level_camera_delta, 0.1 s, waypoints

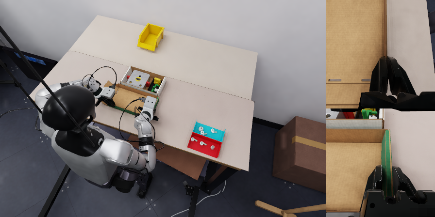R -56 917 532, 26 63 73, 94 2 -35, 14. L -257 903 548, 54 82 -21, -37 0 -93, 3. Camera 937, 0 86 50, 100 0 0

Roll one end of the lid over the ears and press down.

R502501498499500499486 L501500500500500501497
